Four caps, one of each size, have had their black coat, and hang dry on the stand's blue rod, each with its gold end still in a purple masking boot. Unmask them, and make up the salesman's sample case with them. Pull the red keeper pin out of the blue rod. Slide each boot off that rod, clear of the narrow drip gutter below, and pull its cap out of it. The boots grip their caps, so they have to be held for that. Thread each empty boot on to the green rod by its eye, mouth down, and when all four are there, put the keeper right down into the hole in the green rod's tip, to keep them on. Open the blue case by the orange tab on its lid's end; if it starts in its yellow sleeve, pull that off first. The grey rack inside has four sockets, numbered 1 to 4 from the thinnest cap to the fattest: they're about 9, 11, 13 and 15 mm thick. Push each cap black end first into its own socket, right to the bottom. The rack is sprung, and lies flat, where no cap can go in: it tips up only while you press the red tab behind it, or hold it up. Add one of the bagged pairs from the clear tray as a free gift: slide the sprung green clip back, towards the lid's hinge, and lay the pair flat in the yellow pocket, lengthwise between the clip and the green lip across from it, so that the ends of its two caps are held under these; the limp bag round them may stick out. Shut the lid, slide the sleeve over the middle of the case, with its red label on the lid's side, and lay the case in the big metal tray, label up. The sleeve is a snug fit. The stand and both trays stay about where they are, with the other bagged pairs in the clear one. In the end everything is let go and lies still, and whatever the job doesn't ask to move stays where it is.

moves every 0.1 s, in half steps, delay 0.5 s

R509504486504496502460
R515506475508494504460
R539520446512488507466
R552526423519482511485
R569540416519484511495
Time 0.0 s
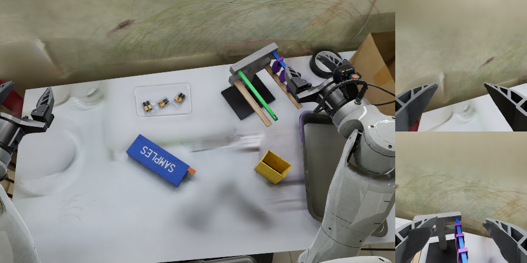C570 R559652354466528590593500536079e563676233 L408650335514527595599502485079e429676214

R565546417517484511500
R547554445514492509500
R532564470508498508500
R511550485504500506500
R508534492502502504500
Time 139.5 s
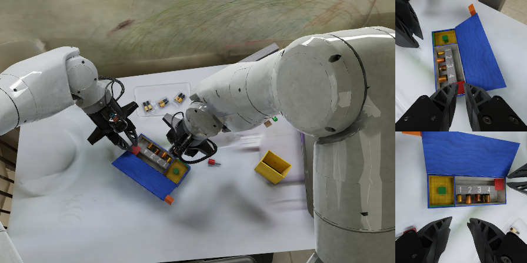C570 R487701316471596498425478562031e534569293 L456701317537585462431498428018e409599282

R532492496499552478500 L525492557503444518500e514492507
R532492496497552478500 L525490557503444518500
R530492500497550478500 L531490558505446516500
R530494500499550478500 L529492558503446518500
R530496500499552478500 L527492558503444518500
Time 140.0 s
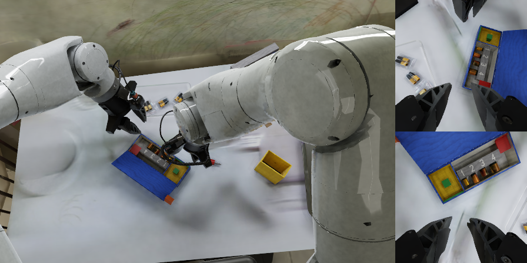C570 R498700314495600503464495593031e531566290 L463698333536592485479493402031e412594282

R524506497499544482500 L527502552503452514500
R522514499499534484500 L526510545501460512500
R514530493499518490500 L522528533500474508500
R506542494500508496500 L521540523500490502500
R502536492 L511538511
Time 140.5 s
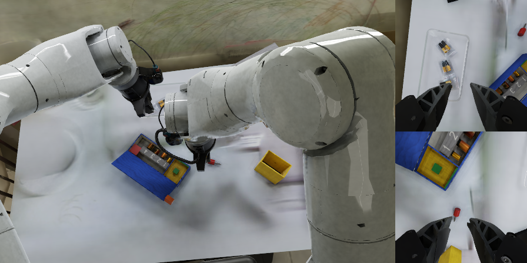C570 R506698312515599498507501600031e528567290 L468696346524597502527496404031e418593285

R502524496 L508528506e524508507
R500512502e508510508 L502514504e516498505
R500504506e510506507 L494506502
R498500506 L496498504
R498498506
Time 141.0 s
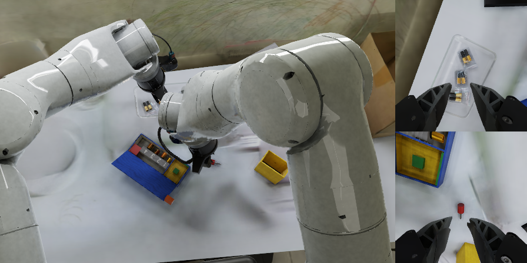C570 R510704309523597493528501596031e524572292 L473701355515598509550500413031e427599290

R500498506
R500498506
R500498506
R500498506
R500498506
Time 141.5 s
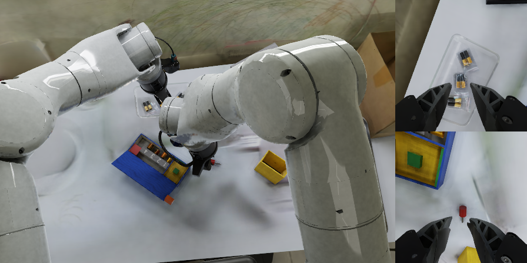C570 R510707308524597492528501596031e525575294 L474704356515598508550499413031e430600291

R500498506
R500500504
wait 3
R500510502 L498514498500496500500
R500520502 L496528496500492500500
R502526498 L498536494500494500500
R502526498 L500532494
R500526498 L502528496
R500528500 L502526496
R500518498e509518511 L502528496e518510505
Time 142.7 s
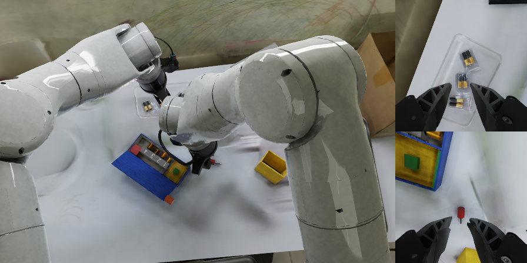C570 R509708309523597493528500596031e525576294 L473705356515598509551500414031e430601291

R500508498e514510509 L502528498e518510505
R498502496500500502469 L498518498
R498502498500500500469 L500508498
R500500496500500500481 L502504498
R498500496500500500487 L502504498
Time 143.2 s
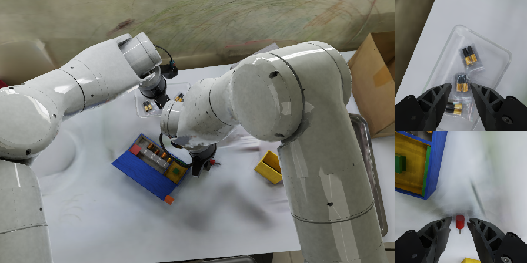C570 R510713310524597493528500596031e524580296 L473711356515598510553500415031e430605291

R498500496498500500487 L502504496
R498500496498500500487 L502504496
L502504496498500500468
L502504496498500500468
L502504496500500500482
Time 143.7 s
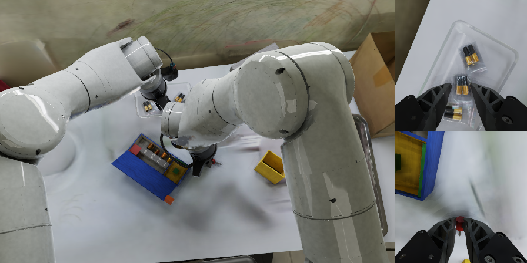C570 R510714310524597494528499596013e525581297 L473714356515598510553500415031e432606291

L502504496500500500484
L502504496498500500484
L502504496498500500484
L502504496
L502504496
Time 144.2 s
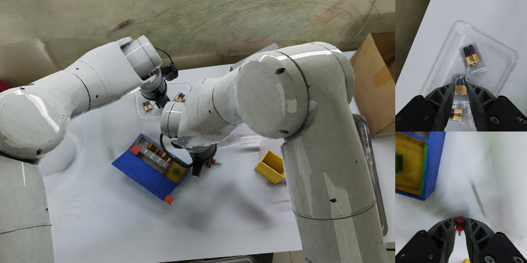C570 R510714310523597493528500596013e525581297 L473714356515598510553500415017e432606291

L500504496
L500504496
L502504496
L502504496
L500504496
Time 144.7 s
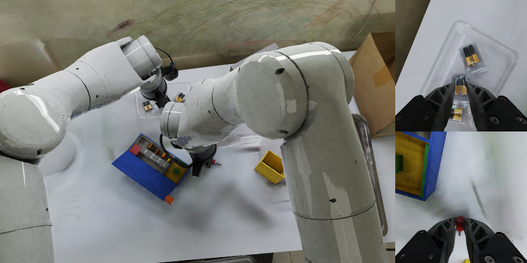C570 R510714309524597493528500596013e525581297 L473714356515598510553500415017e432606291

L500504496
L502504496
L502504496
L500504496
L500504496
L502504496
L502504496
L500504496
L500504496
L502504496
L502504496
L500504496
L500504496
L502504496
L502504496
L500504496
L500504496
L502504496
L502504496
L500504496
R504492500 L500482494
R506484498 L502462494
R514460499 L504448498
R520444497 L504446496
R538428502507502516490 L502448494
R552420503512504533490 L504446496
R572410506516508543490 L509452488500498498490e494454492
R576408504517510547490 L511456481502496498490e491452487
R578406502519512549490 L512472461504492498490
R578406502519512551490 L521482441506488494490
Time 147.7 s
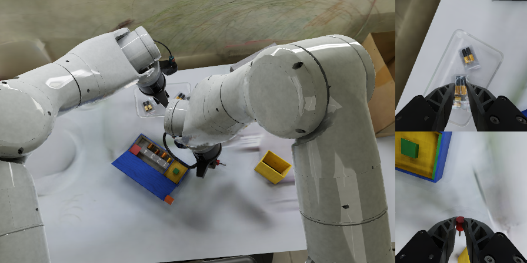C570 R513706307522597493528501596013e531573294 L473704355515598509553500415017e429599290

R574410506519512551490 L532492422507486490490
R572412510519512551490 L537496416507484490490
R555426519523514551490 L537498412507484490490e467478478
R543442526527516552490 L537496412507484490490e475478481
R528458530529516550490 L531498414508484492490
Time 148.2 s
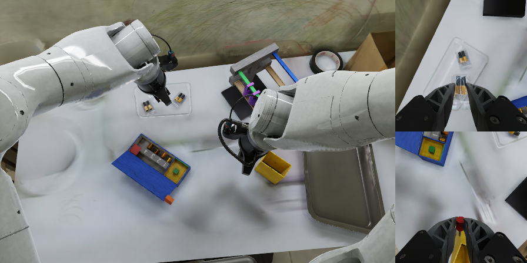C570 R530685308483598506531499595013e568555276 L475694351516598513558502419017e424590287

R524466533529518548490 L533498414507484490490
R520472533529518550490 L535498412507484490490
R522474533529518550490 L533498414507484490490
R520476531527516548490 L528506421507488490490
R518478531526516545490 L522516433507490490490
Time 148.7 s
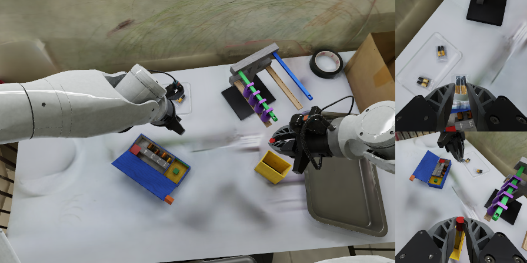C570 R542668311443578527540498592013e595556247 L482693332521595524571502430017e414586281

R504488538516512531490 L509532452509496490490
R490496543509506519490 L498544466508500492490
R484500537506502508490e524552501 L489550473506500494490
R486508527e518544499 L491550475506500492490
R493510518 L493534484
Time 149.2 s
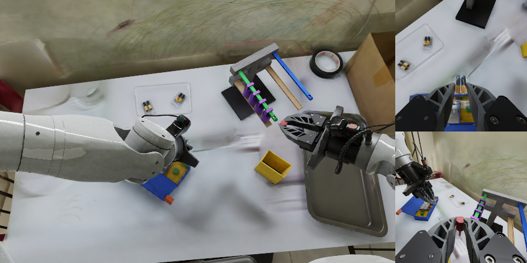C570 R546659319423537552554495584013e607569241 L489693314524590536581501442017e410588280

R500514508 L495518486
R502510504 L500502494
R502506502 L502500496
L502500496
hold
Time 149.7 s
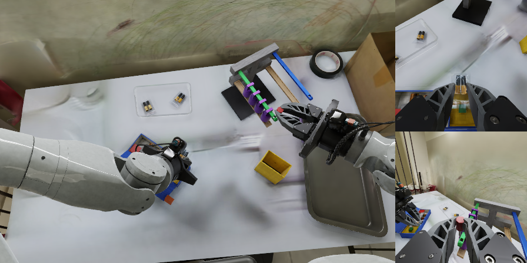C570 R544660326421525557558497582013e613582242 L489702309531584544582500443017e408595281

hold
L500502496
L500502496
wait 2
R500502498 L496510492
R502504498 L495520488500498500490
R502506498 L493524488
R502506498502500500490 L497522490
R500504498 L494514492
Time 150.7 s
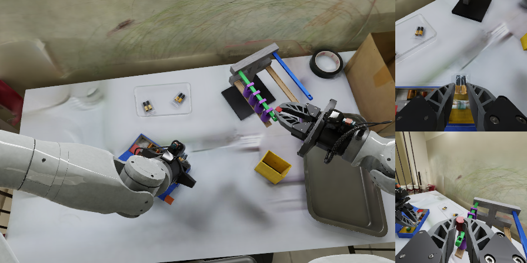C570 R544661327421524557558497581013e614584243 L489703308531584544582500443017e408597281

L492510492498500502490
L491506487496500504490
L489502485
L491502487490500507490
L492504494483500513490
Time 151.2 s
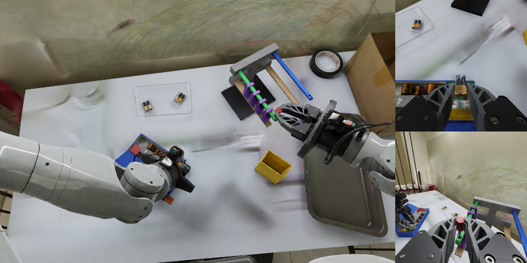C570 R544662327421524557558496581013e614585243 L488707306531584544582500443017e408599281

L502502504477500517490
L504504508473500521490
L505502514477500517490
L505502514481500513490
L501502510487500509490
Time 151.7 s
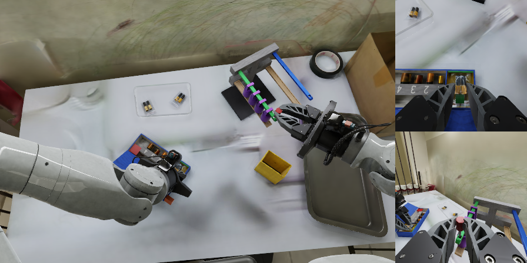C570 R544662327421524557558496581013e614585243 L486708302526589538583500444017e409599281

L501502510492500506490
L500502506
L500502506
L500502506
L500502506
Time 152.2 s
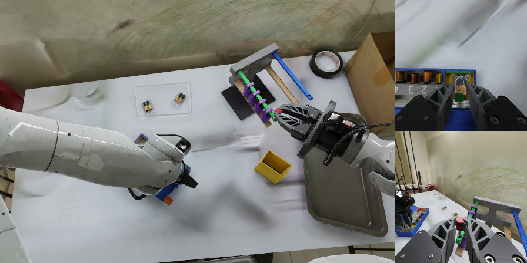C570 R544662327421524557558496581013e614585243 L486710302512598517583500444017e417596285

L500502504
L500502504
L500500504
L498500504
R500502500 L498500504
R500504500 L498500506
R502506500 L500500508
R502506500 L499500510
R500506500 L499500510
R500506500 L502500508
R500504500 L502500506
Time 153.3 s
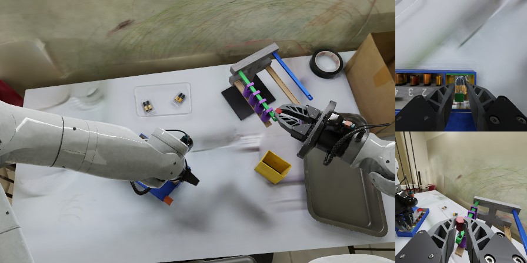C570 R544663327421524557558496581013e614585243 L486710302510598514582499443017e418595286

hold
hold
hold
R500510500
R500518500
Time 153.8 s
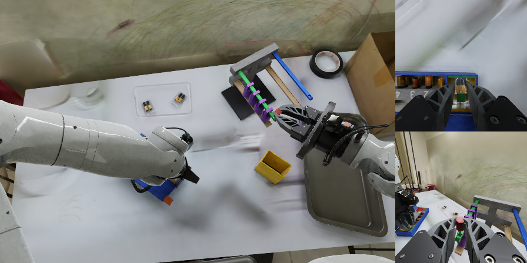C570 R544664327421524557558496581013e615586243 L486710304510598515583500444017e419595286

R500522500 L502500500
R500522498
R502514498
R502506500
R500502500498498500515 L502500500500500500514
R500502500498498500515 L502500500500500500507
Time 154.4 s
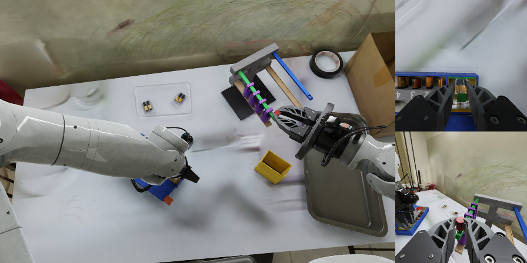C570 R544666327421524557558496581013e615588244 L486710304510598514583500444017e419595286

R500500500500500500513 L502498500500500500505
hold
hold
hold
hold
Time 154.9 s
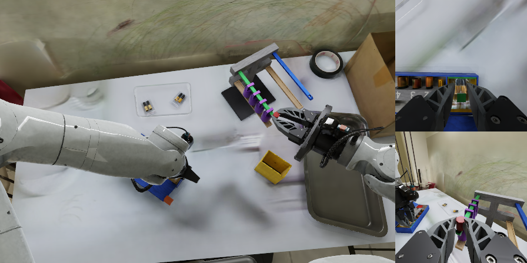C570 R544668327421524556557496582019e615590244 L486710304510598514583500444022e419595286

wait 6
R506498496 L500484500
R510494493 L500470500
R523488483 L508446502502500500540
R533484476 L514432503502500500540
R551480479498504498500 L536416504504502498540
R561476483496508496500 L552410503504500498522
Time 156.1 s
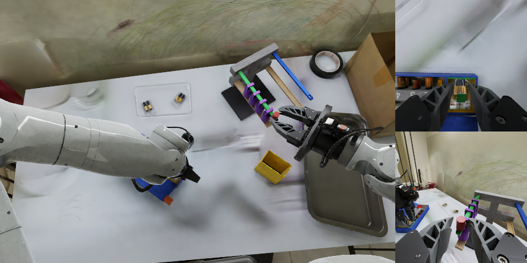C570 R544668326421524557557496582027e615590244 L486710304510598514583500444024e419595286

R580470498492514494500 L588436501508502494510
R592464507490518493500e480450463 L610466502513504491500
R595464513492520492500e482460459 L620486497513502491500
R593462515492520494500 L624492495513502491500
R567474512494514494500 L627494493511502491500
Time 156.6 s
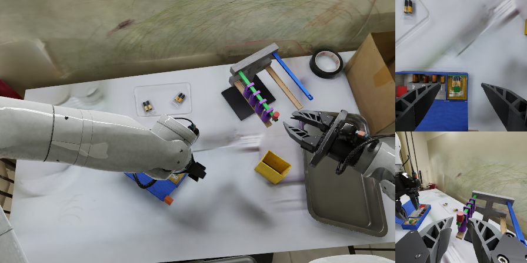C570 R553664322422524558559497581027e613581242 L491694303510598515583500444073e421587285

R546482509498508496500 L624492495511502491500e587540517
R520492503 L626492497513502491500e585546513
R510496505 L629494493511500489500
R504500502 L600508498506500492500
L572520506
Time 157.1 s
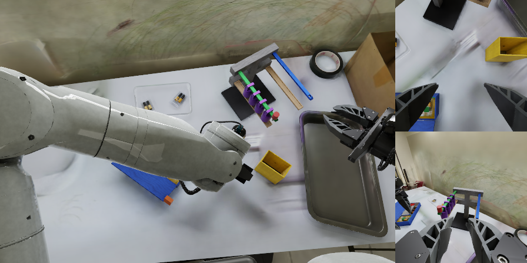C570 R573656323432533566570500571027e608570236 L518687303516595525582501443078e439585289

R502498502 L540522510e528544502
L524518507e510544505
Re503504490 L510512501
Re503504490 L504506498
L502502500
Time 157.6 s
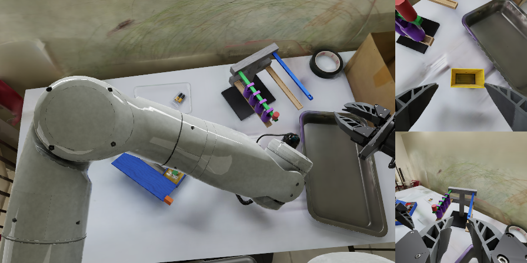C570 R577655324434534567571500570027e607569234 L546686302523592533581500442078e459593291

hold
hold
hold
L500508502502502498500
L498514502
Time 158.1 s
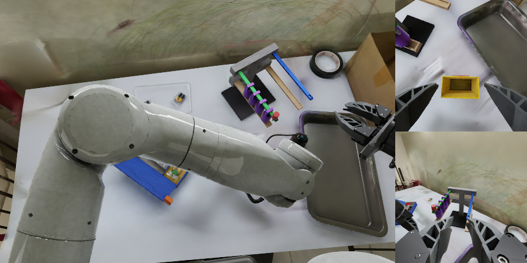C570 R577655324434534567572500570027e608569233 L551689303523592533581500442078e463599291

L494520498498502500500
L496520498e492526504
L498520502e492532504
L500520500
L500524500
L498530500
L498534498
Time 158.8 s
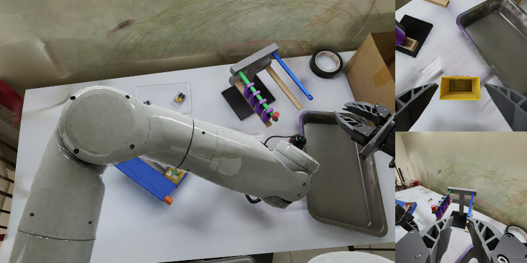C570 R577655324434534567572500570027e608569233 L551692303524591533581500441078e463601291

L498534498e496540500
L498520500500500500460e494532500
L498510496498500500460
L500500500500500500460
L500500500500500500460
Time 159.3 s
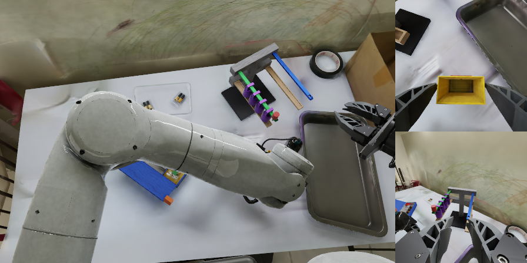C570 R577655324434534567572500570027e608569233 L551697304524591533581500441078e463606291

L500500500500500500460
hold
hold
hold
hold
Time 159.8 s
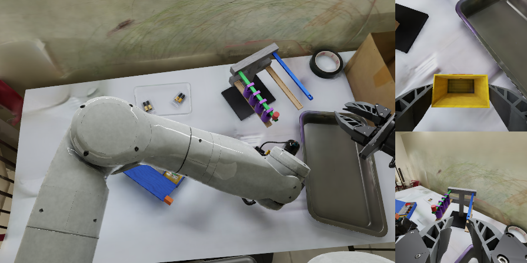C570 R577655324434534567572500570027e608569233 L550701304524591533580500441071e462610291

L500492500
L498482498
L486460499
L476442501
L443432509e427470510
L415430515e399464506
L401432521
L401430519
R484500499496498496500 L399438518504506494490
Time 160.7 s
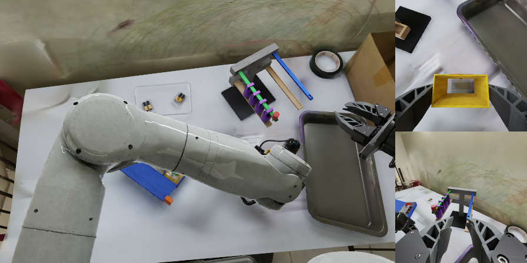C570 R577655324434534567572500570027e608569233 L549696303524592532581500441071e459608292

R468498496494494492500 L397446518507510490490
R428494490491484487500 L389460518509514486490
R403494487487478481500 L387468520513518485490
R383490486485472479500 L381480515513520481490
R377490483485472477500 L381484515513522479490
